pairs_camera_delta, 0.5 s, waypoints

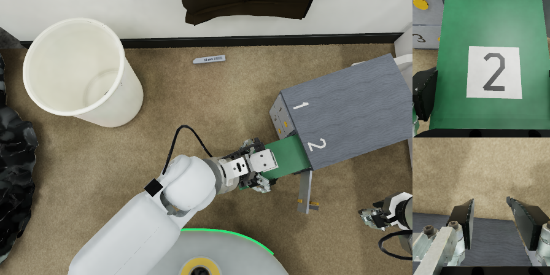R 376 166 625, 7 19 98, -92 40 -1, 40. L 167 64 705, 67 -7 74, 32 93 -20, 88. Camera 860, -7 -19 -98

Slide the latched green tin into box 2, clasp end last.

R: position x=+0 y=+0 z=+0 grip=-1 | L: position x=+60 y=-21 z=+4 rotation rx=+0.1 ry=-0.2 rz=-0.1 grip=-12
